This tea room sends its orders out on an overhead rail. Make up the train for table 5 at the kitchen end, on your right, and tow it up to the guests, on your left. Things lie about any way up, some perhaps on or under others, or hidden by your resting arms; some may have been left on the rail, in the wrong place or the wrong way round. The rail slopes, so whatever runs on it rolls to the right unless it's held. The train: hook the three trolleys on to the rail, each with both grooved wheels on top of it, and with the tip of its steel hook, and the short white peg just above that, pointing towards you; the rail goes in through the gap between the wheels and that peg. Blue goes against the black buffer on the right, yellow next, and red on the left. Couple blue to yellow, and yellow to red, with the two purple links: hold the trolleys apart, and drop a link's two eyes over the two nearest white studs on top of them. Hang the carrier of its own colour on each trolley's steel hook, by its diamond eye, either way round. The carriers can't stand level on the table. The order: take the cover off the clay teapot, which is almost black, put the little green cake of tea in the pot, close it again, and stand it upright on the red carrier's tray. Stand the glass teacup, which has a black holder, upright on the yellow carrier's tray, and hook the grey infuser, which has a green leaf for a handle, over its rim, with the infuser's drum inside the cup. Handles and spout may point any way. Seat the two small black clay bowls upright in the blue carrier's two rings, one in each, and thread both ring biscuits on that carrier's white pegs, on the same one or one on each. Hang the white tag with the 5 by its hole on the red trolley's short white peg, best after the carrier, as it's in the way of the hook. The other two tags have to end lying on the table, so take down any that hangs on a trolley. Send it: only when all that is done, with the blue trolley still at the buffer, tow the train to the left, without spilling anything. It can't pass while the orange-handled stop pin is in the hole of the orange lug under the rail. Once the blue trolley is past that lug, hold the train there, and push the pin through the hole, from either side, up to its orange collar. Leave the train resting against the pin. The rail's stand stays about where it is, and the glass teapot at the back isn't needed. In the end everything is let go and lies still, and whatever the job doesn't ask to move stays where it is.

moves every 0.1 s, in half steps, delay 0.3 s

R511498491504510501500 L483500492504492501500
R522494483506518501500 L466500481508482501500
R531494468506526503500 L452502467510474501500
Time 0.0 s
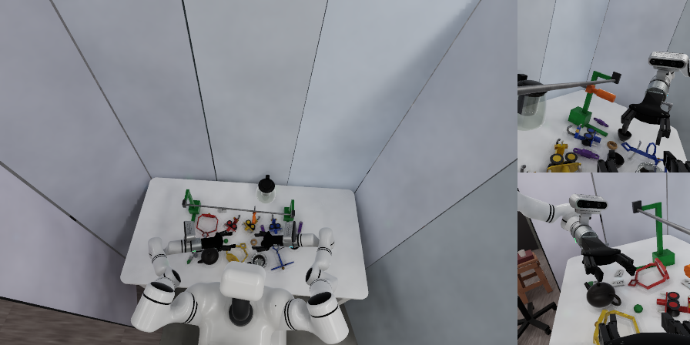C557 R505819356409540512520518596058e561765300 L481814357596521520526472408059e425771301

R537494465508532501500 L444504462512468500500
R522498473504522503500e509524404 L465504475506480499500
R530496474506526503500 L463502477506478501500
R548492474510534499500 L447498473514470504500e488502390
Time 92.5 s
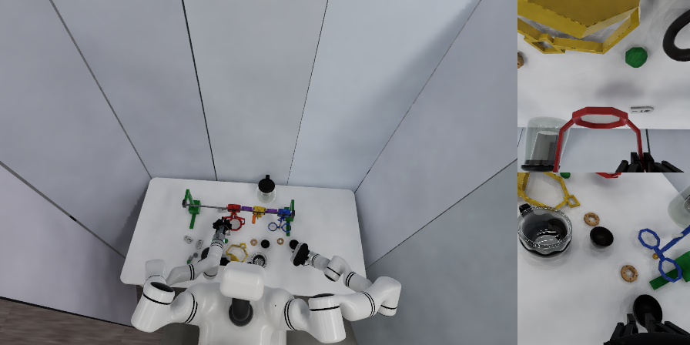C557 R555842352472583548549470582015e607739281 L467829392507549587400500508004e415766305

R490514513 L501506506
R490512513 L501504506
R494510511 L501502504
R495504507
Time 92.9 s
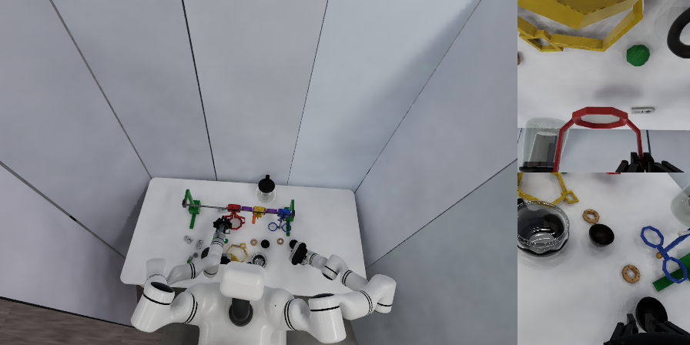C557 R554845354471583548549470582015e605742283 L468829392507549587400500508004e416766305

R495504507 L502502502
R497508508 L500506502e502494512
R497508510 L500508502e502494512
R495506509 L497504504
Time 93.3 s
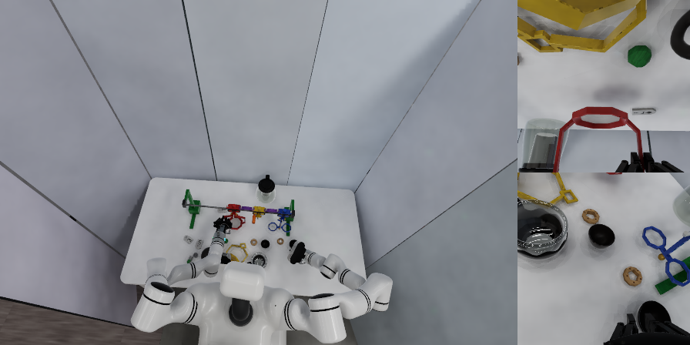C557 R553847355471583548549470582015e603744284 L468830393507549587400500508004e416766306

R497502506502498500485 L496502501
R499500504502498500485
R500500502502500500494
hold
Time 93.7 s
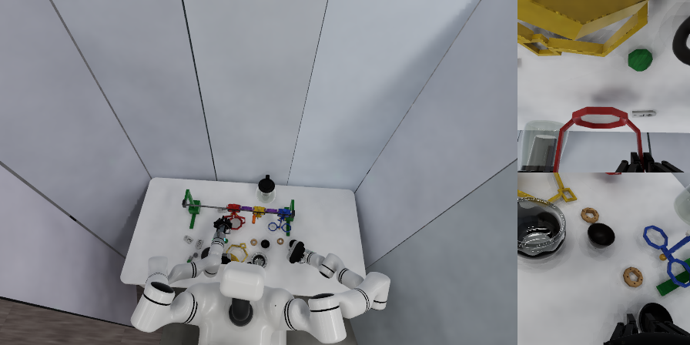C557 R552848356471583548549470582011e603744285 L468831393507549587400501508004e417766307

hold
hold
hold
hold
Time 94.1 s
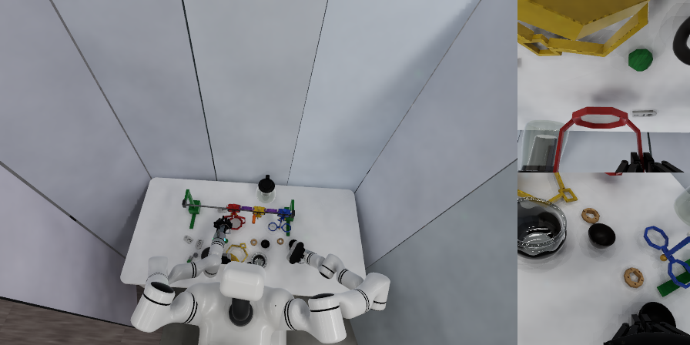C557 R552848356471582549549469582004e602745285 L468831393508549587400500508004e417766307

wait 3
R500490502 L500500500500500500514
R500480502 L500500500500500500509
R491472507498506500497 L499494492500500500506
R484470512498512500497 L498490484
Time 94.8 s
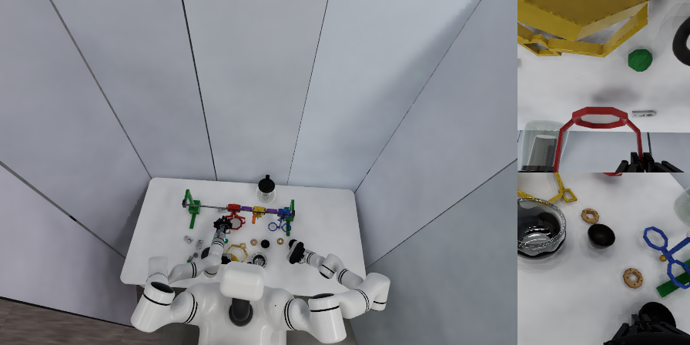C557 R552848357471582549549469582004e602745285 L468831393508549587400500508004e417766307

R465474518498518500497 L492488471
R457480521496524499497 L485488460498502502500
R442482525498528500497 L470494450496504501500
R438486528498530500497 L457498444496504499500
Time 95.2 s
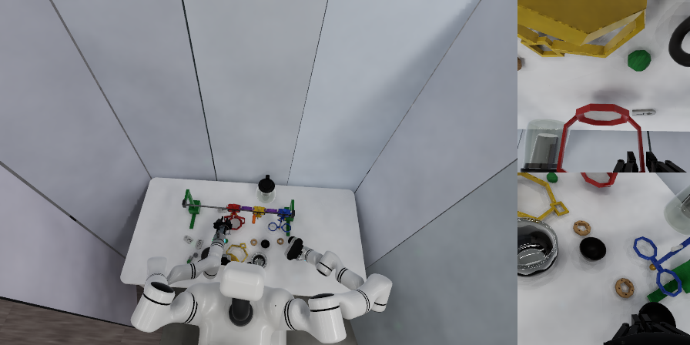C557 R549842360476583551555469577004e600748284 L468829390508549587400501509012e414765305

R451492520498518502497e449540521 L463500461e457498456
R455492520500516502497 L460506464498504502513e458494452
R460492525500522500497 L456510454496508499513
R448490523500522500497 L446514450494508503509
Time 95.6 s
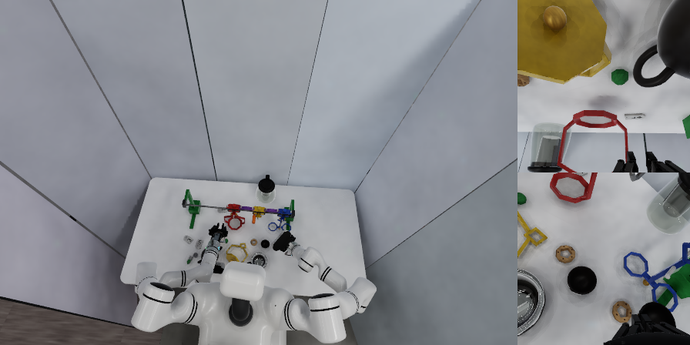C557 R541839364485584553568470567004e591757285 L462829381510551586401500512012e406764301

R452490526502520500497 L446512452496508503500
R456490526502520500497 L448510451496508501500e450474435
R456490524502520500497 L444514448496508501500e453474427
R460494525502514500497e454498540 L445514446494508501500
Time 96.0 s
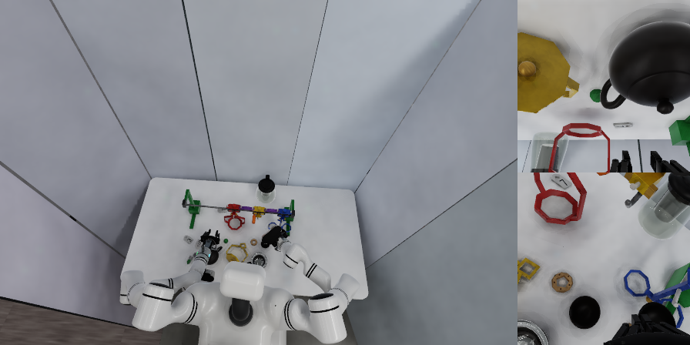C557 R533838369493584554577470556004e579764290 L454830372514553583401500517025e397761292

R468498526502510500497e468490542 L445514446496510503500
R478496527502510498497 L446512450496508501500e467464441
R483498524502506500497 L447516447496510503500e474466436
R487502520 L447518445496510503500
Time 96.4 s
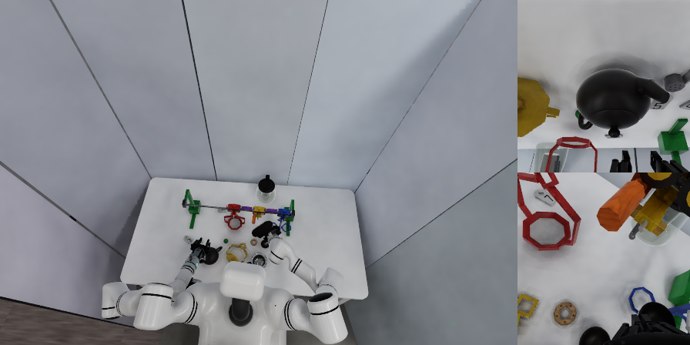C557 R526837374501583556584470544004e568766296 L444833362520556581403501523025e388755281

R495504520500504500497e498482532 L449518445496510503500
R494500511e504480533 L451516445496510503500
R497494510 L457516446497512504500e488470472
L462514455497510504500e492478473
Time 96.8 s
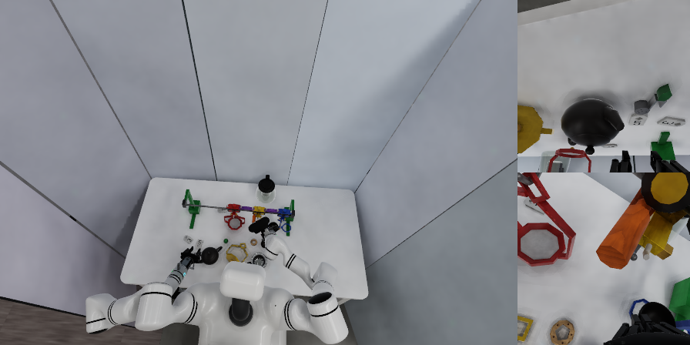C557 R524838379503583556587470539004e564764301 L433836351525558577405502530025e382747271

L472512466497508504500
Re510486515 L479512475500506502500
Re512484518 L482512482500506502500
R503498504 L486510486500506502500e501500490
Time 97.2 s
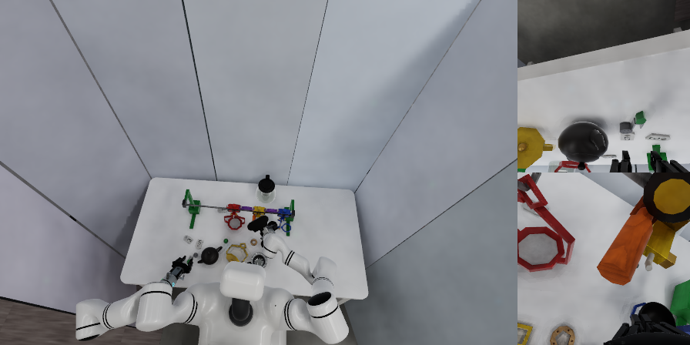C557 R524837380504583556586469540004e564762304 L425839341530560574407501536025e379742267

L489506490e504502484
L492510485500504502500
L495506491
Re510484517 L498506500
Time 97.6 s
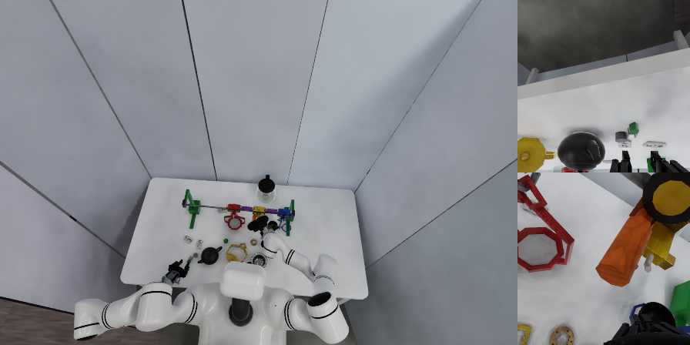C557 R524837380504582556586469540004e565761306 L422841338532561573408501540025e379741267

Re510482519 L497508504e505508491
R501496504 L502510502500502498500e508510489
L500512500
L500510498
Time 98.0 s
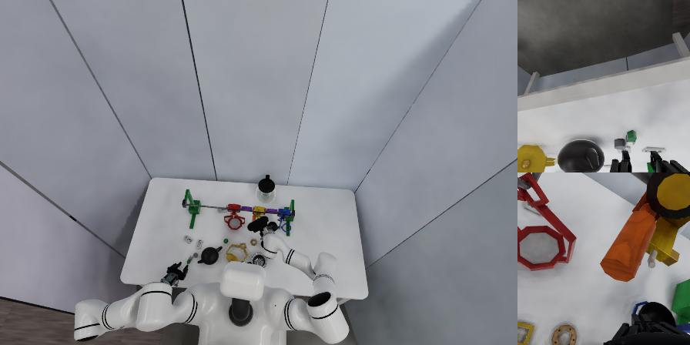C557 R523837380504583556587469540004e566760307 L421842337532561572409500541025e379741267

hold
hold
hold
hold
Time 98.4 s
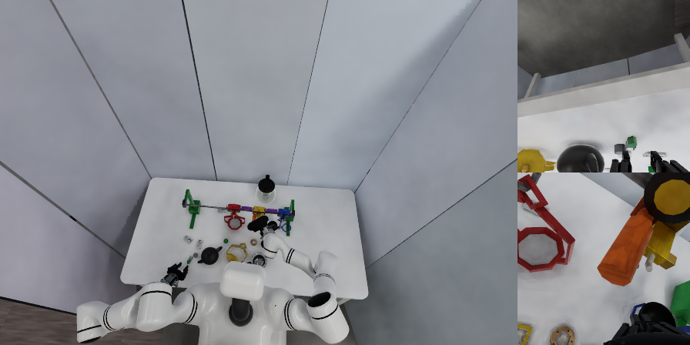C557 R523837380504583556586469540004e566759308 L421845336533561572409501541025e380743266

hold
hold
hold
R501504504
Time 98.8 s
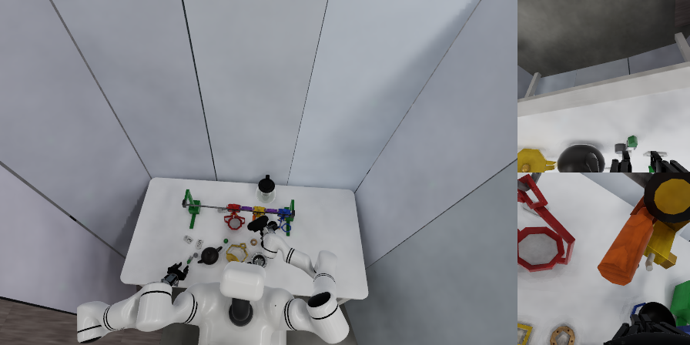C557 R524837380504583556586469540004e566759308 L421844337533561572409501541025e380743266

R505508511498502500497
R506512513 L505508511
R500510514498502502497 L510518519
R497506508e494488515 L508512515
R496506503e496488514 L506510513e509514493
R499506504 L506514513498498500500e511514491
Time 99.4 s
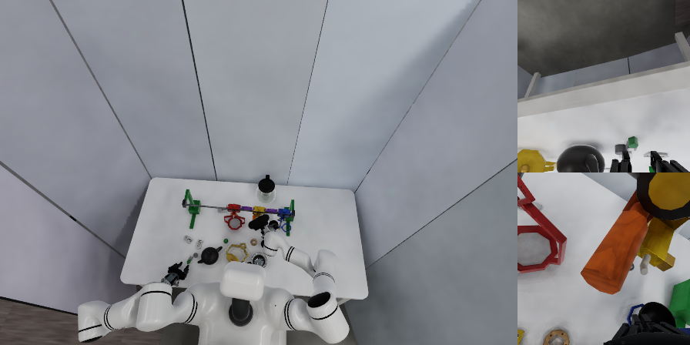C557 R525839382505583555587469539004e565758309 L422845338533561572409501542025e381744266

R502508502 L509516509
R500506502 L505512507
R498506500 L503508510
L501506506
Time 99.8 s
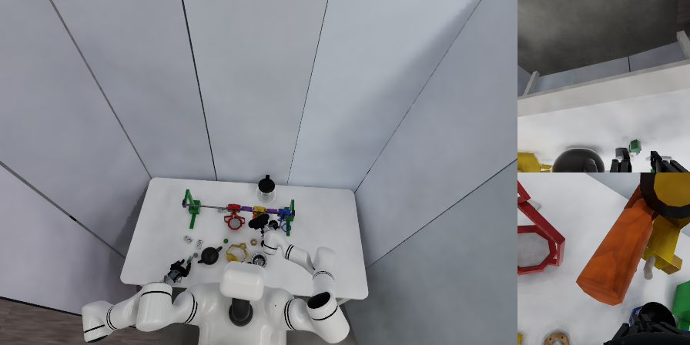C557 R525840382505584555587470539004e565757311 L424848341533561572409501541025e383747267

R498504500e497492510 L503506506
R500508500e496490512 L503506506
R501506504 L503506508
R500504502 L501506508
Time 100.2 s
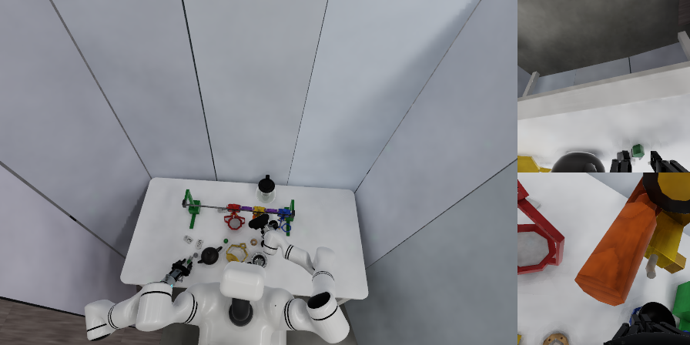C557 R525841382505584555587470539004e565757311 L424849342533561572409501541025e384749268

L501504504500500502474
L500502500500498502474
L500500498500498500486
L500500498500500498487
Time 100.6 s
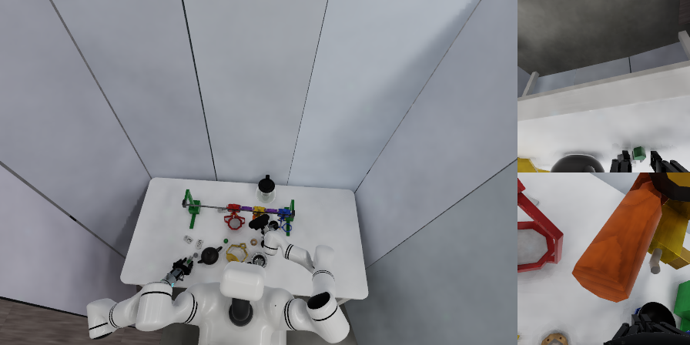C557 R525842383505584555587470539004e565756312 L425851344533561572409501541014e385750269

L500500500500500498487
L498500502500500502487
hold
hold
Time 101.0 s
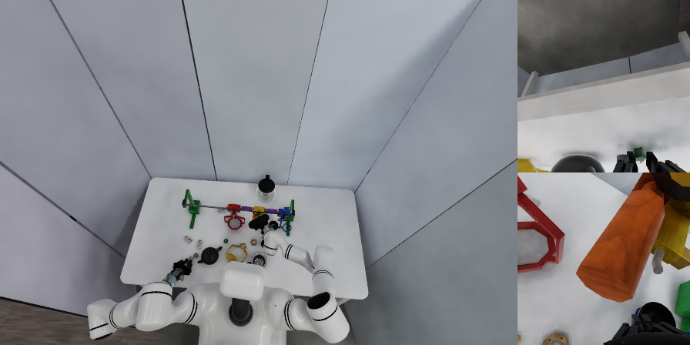C557 R525842383505584555587470539004e565756312 L425851344533561572409502540013e385751268

hold
hold
hold
hold
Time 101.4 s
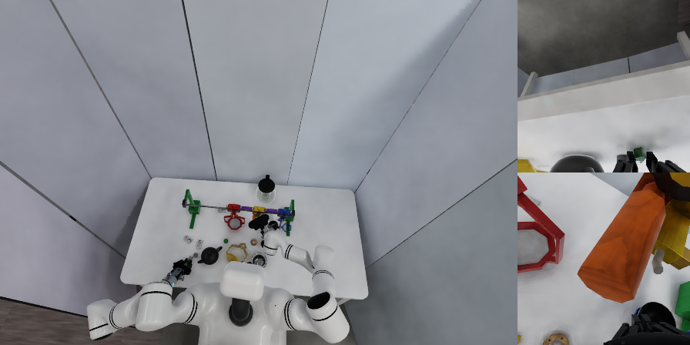C557 R525842383505584555587470539004e564756312 L425851344532561572409501540013e385750268

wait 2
R500500500498500500514 L500488500
R500500500498500500509 L500476500
R501492494500500500506 L506462497499496494490
R501484490 L511452493496492487490
R503472478 L517442490494486481490
R504462470 L520438487493482479490
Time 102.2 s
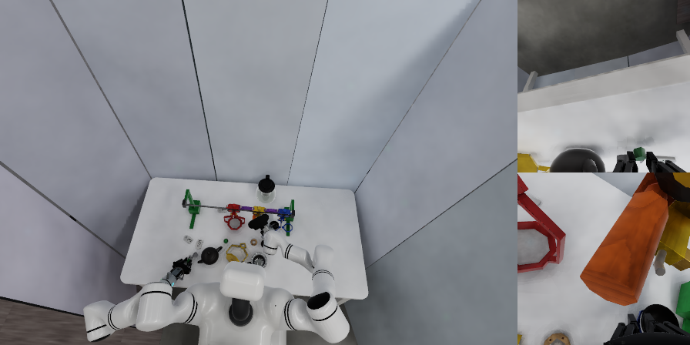C557 R524842382504584554587470539013e565755312 L425847344532561572408501540013e383748266

R506460467498496500500e534484502 L526438483492480473490
R509462465496490501500e544478502 L529438482490478470490
R515472466493484505540 L535450482488480472490e513482445
R516482468491478509540 L541462481484480472490
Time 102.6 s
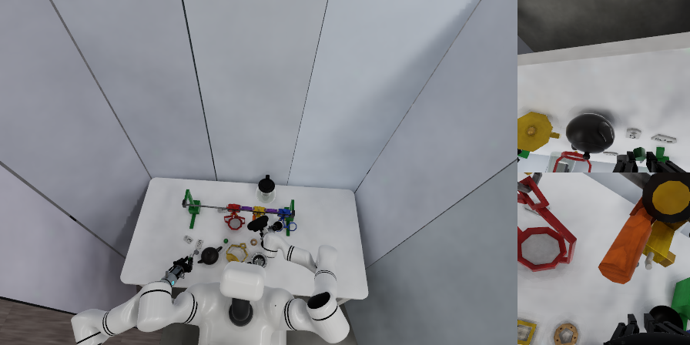C557 R523836378503584555587471540013e569754312 L429835342533559573406516530013e382742259

R518492474490472511533 L551482479477484475490
R517498480492470513514 L559492480471486476490
R519500480494470513505 L568498477467484475490e661578412
R519500478494468513500 L559510478468484484490
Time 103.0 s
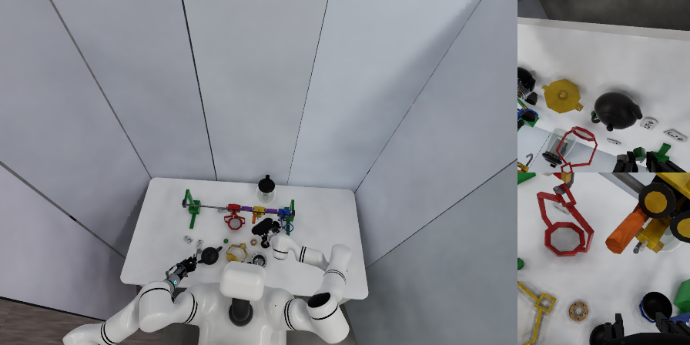C557 R523830371490586550581478554049e580749311 L436826339535560572408535515013e387740248

R517500480494468515500 L563506484470484484490
R520498485494472515500 L564504486470486484490
R516494486498472516500 L564500492472486486490
R511490489500472518500 L567494497472486486490
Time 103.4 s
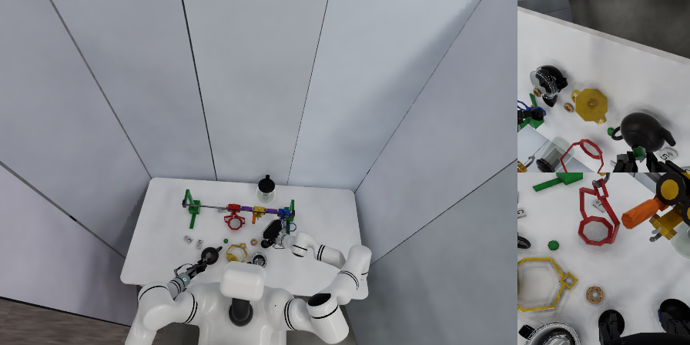C557 R524831365470586541566488574058e592740308 L449826334538570560414551495013e412752234

R513496496500474518500 L570486503470490486490e518554563
R510498497501474522500e516568440 L574482508470492486490e496556588
R502518486497478524500e502592436 L571476513471496490490
R488534472493480523500e484590452 L575472516469496488490
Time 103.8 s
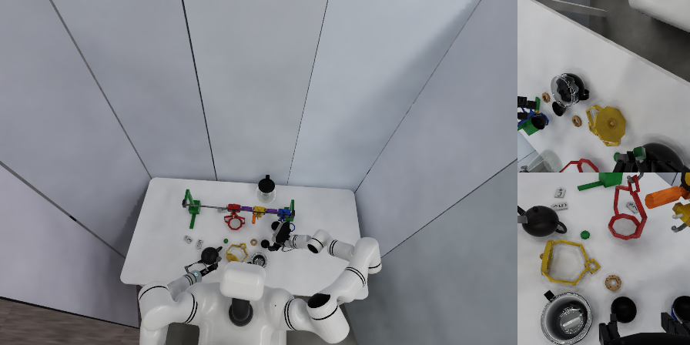C557 R526831361454583530547495588058e597730309 L462827331540579547422556472013e425763240

R483524478494492517500e483554476 L550478515483498492490e497528584
R478526487495498509500 L553480511483498494490e490518587
R479532503 L555482509473496494490
R484522500 L549480511483500494490
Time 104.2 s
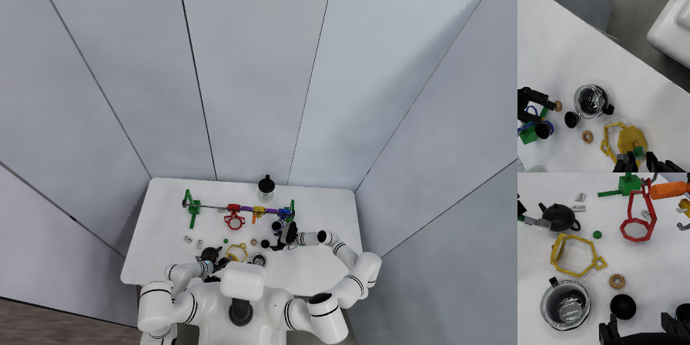C557 R528835360442578523534498594058e596741301 L475823333544584531429554455013e428773260

R486502500 L550484507480498495490e506502579
R497496504 L554490505468492496490e505494601
R497496504 L557490510469498494490
R498496502 L550498505467498494490
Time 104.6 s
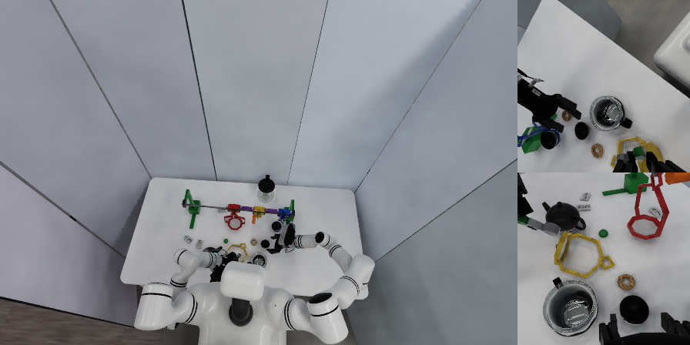C557 R525840359440577521534501594058e593747301 L485820334547587517435547441013e430775279

L545506498465498493490e506480577
L539512497464498495490e494476574
L528516502464498497490
L528514502466498498490
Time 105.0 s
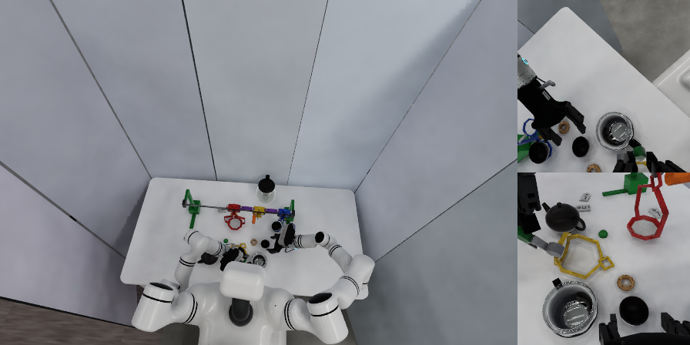C557 R525840360439577521534501594058e593747301 L494820335550587499438535430013e432774295

L522508501480498499490
L518506500484500500490e491476541
L518506498482500500490e486472545
L509506505484498500490
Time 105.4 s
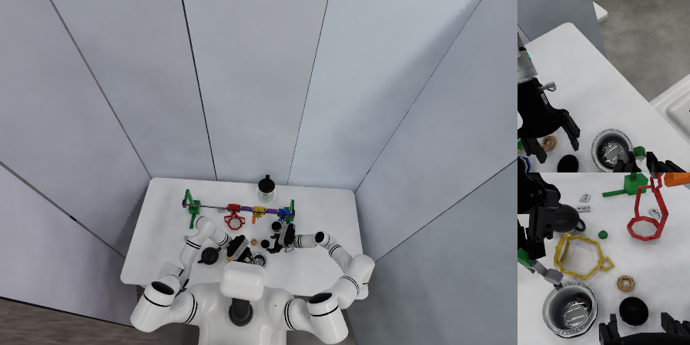C557 R525839360439577521534501594058e593746301 L500823335552583479440518422013e433769307

L512506504486498500490
L508502501494498501490
L510502501494500501490e495484522
L510504499490500501490e496478530
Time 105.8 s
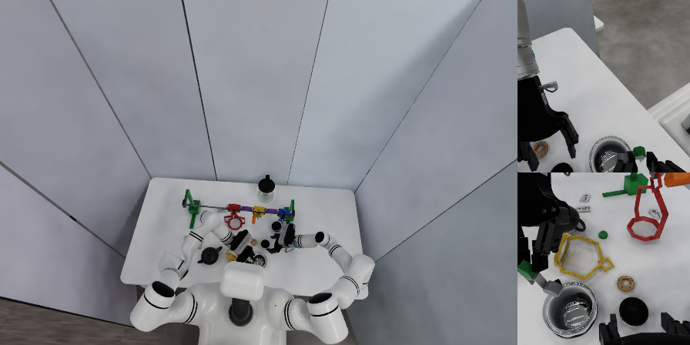C557 R525839360439577521534500594058e593746301 L503825334552580470441508420013e433764314

L509504505490498501490
L508504501490500501490
L506500501
L504498501
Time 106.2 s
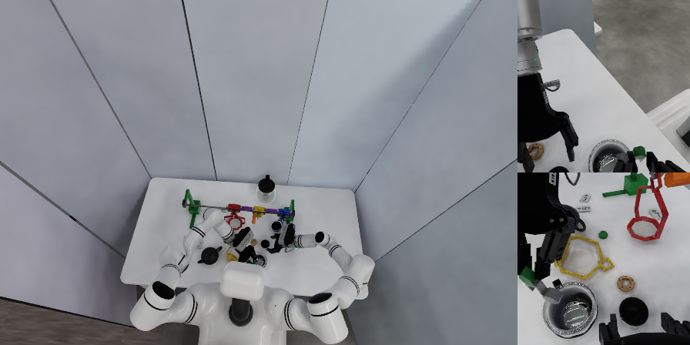C557 R525839360439577521534500594058e593746301 L504826334552578465442502419013e433761319

hold
hold
hold
L500504500503500506490
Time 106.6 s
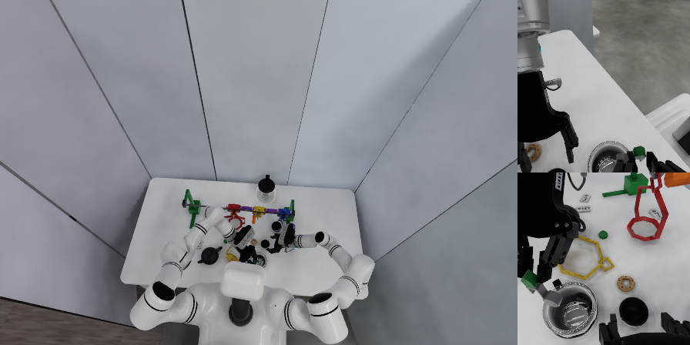C557 R525839360439577521534500594058e593746301 L505826334552577462442499419013e435759321

L498508502506500513490
L500516500507502509490
L498524498
L497528496e492498503
L497530496e489496505
R491512505 L496524499
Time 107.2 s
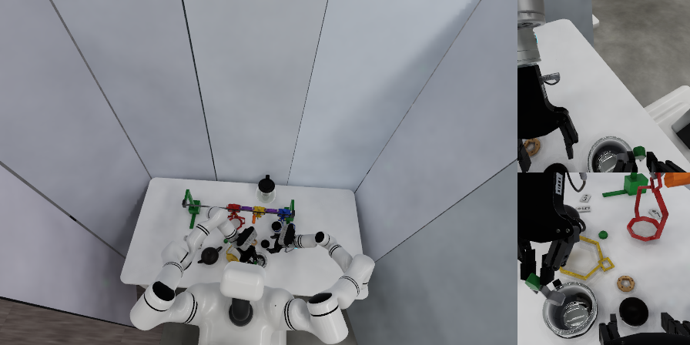C557 R525839360439577521534500594058e593746301 L505828335547581465442499419013e436759321

R483522508 L496520499
R485516504502500502500 L500512498
R486514502 L500508498
R490520501 L500508500
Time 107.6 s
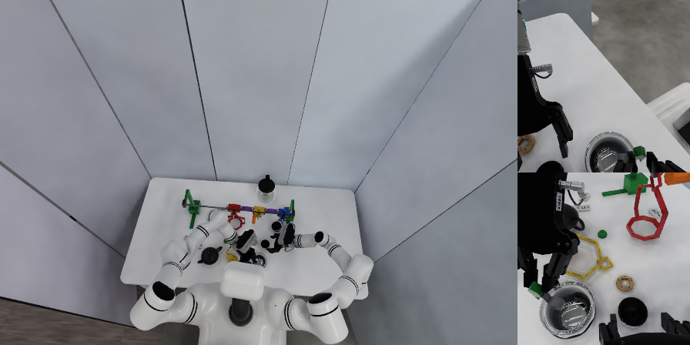C557 R524841360440577522534500594058e592747302 L504834334547581465441499419013e435759321

R486518500 L500510500e495490509
R487514504 L502508500e494490511
R491512505 L499504504
R494508501
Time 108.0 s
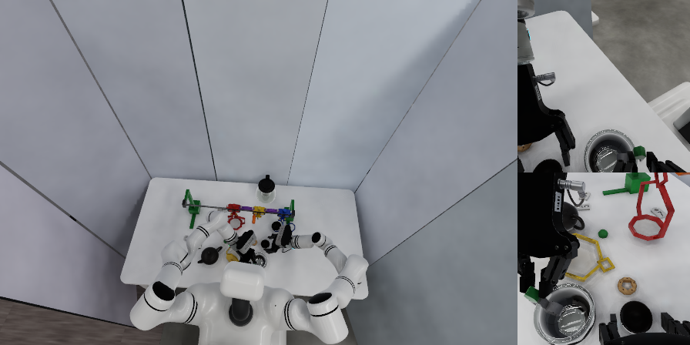C557 R521844361439576522533500594058e588750302 L504836334547581465441499419013e435759321

R494506501 L500504500
R494508503 L500508502
R492510503 L502508502
R492508501 L504506501
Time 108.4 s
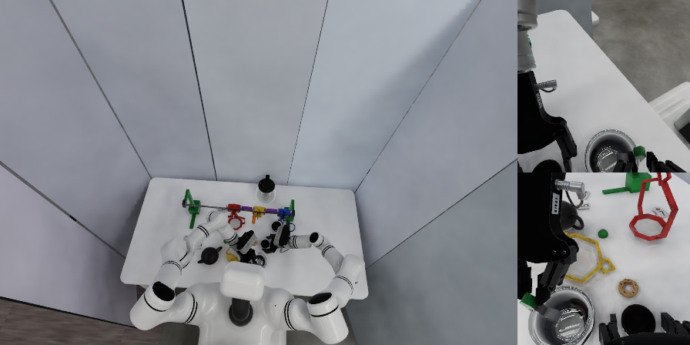C557 R520846362439576522533500594058e586752303 L504837334547581465442499419013e435758322

R496506499500500500460 L502504500e497492508
R500504500500500500460 Le495492507
R502502500498500500460 L497502506
R502502498498500500460 L497502504
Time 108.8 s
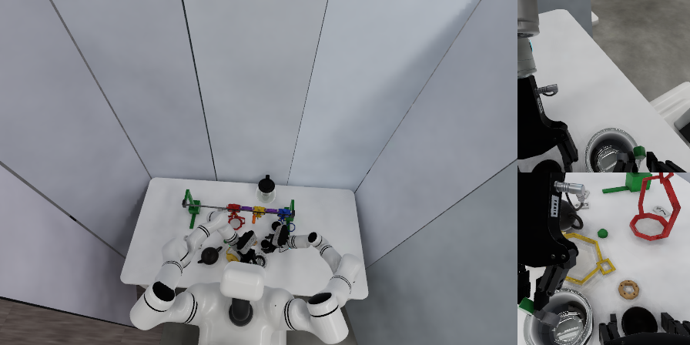C557 R518847362439576522533499594052e584753303 L505838334547581464441498419013e435758322

R500502500500500500460 L498502502
R500502498500500500460 L496502501
L498502502
L498502502
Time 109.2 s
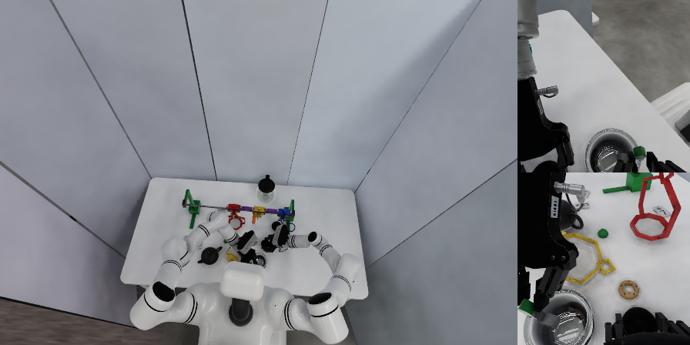C557 R518847362438576522533500594044e584753304 L505838334548580465442499419013e435757323

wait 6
R502490500 L498502500500500502514
R504478501500502498490 L498502500500500502509
R520466503501508496490 L494494503500500500507
R538460505501512494490 L493482507
R562466506501518490490 L487478510498498500500
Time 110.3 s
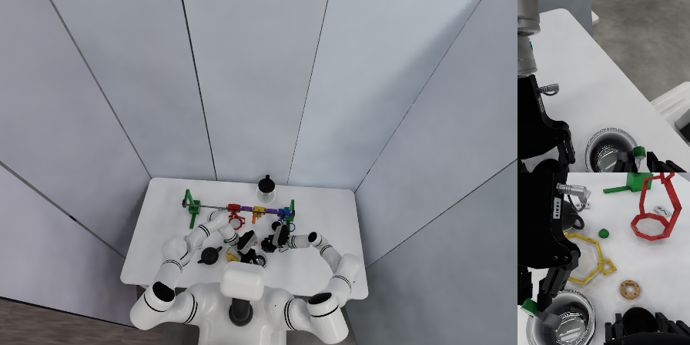C557 R518846362439576522533500594044e586751303 L504838334547581465441498419018e435757323

R572468507503522490490 L486476512498496502500
R564476506503518490490e541460481 L489478509
R563478508503520490490 L489480511497492504500e484484514
R565478509503524490490 L486482514493488507500e486480516
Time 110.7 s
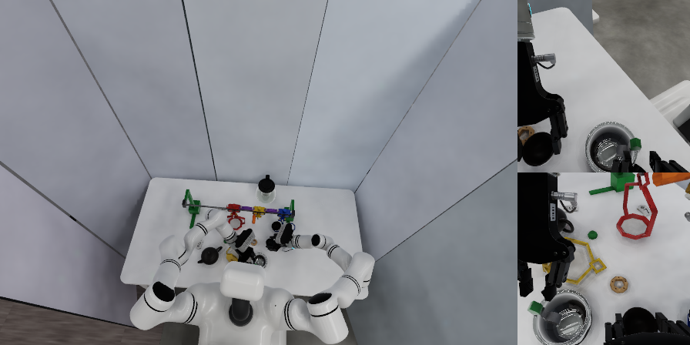C557 R528838361446579529546499589044e596742302 L501835337546581465443497418022e432755324

R563480512503520490490 L487484519495490507500
R554476537508520489490 L487488519492482511500
R550478551506528489490 L485490522490476515500
R527482540507514491490e504510488 L490494515495486509500
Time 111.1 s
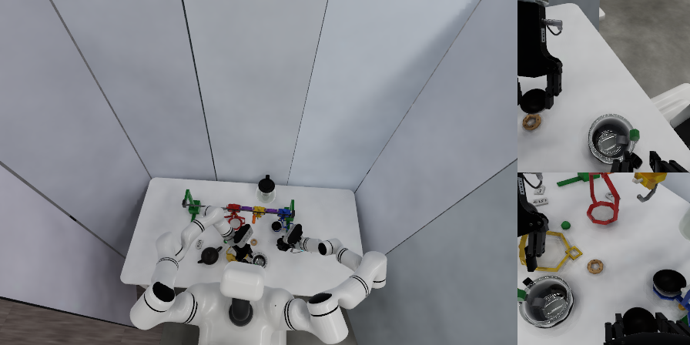C557 R539836362455582536559497581044e602734300 L499832339545582466448493415022e430753326

R515496542507510493490 L492494515493484509500
R510508550501516496490 L487496519490474515500
R505506557503512496490 L484494526490470517500
R496506546502506498490 L485494524490470517500
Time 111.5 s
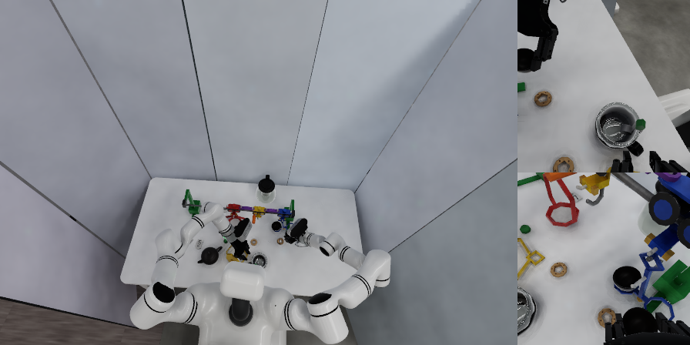C557 R549833371468583545571490569044e602732301 L496831343542584467463483409022e430750328

R491502525 L487496520492470517500
R490498511 L490498515496470518500
R492498503 L493500509500470518500
R494496503 L493500505502470516500
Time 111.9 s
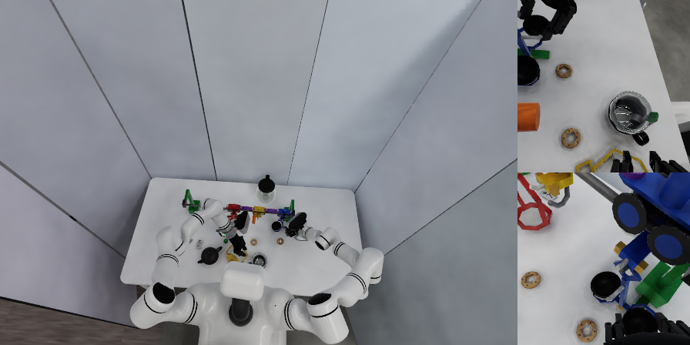C557 R551835379473584548576487564044e599735303 L493831348539587470485474405022e431749330

R494496503 L494502503504470515500
R494496503 L496502503504470515500
R496496501 L496502503504470515500
R496498501 L496502503504470515500
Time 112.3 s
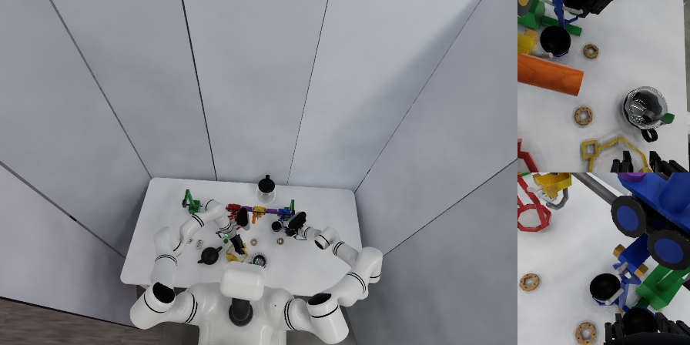C557 R550835380473583548575487564044e598735304 L491831350533592480515474405022e428749329

L494504501504468513500
L494504499506468513500
L486502500507470511500
L479498503509470511500
